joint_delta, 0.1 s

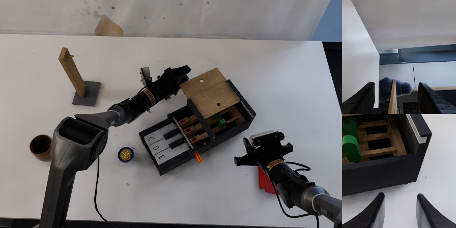R joints 3 86 -15 -12 -31 5, 316 -226 92, 79 21 -58, 28 -96 3, 32. L joints -24 137 -82 35 -58 -108, 527 -20 129, 64 -77 -1, -5 -6 100, 46. Camera -7 6 875, 46 2 -89, 3 -100 0

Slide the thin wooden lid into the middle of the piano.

R512465458641655420501 L493502470441598628494
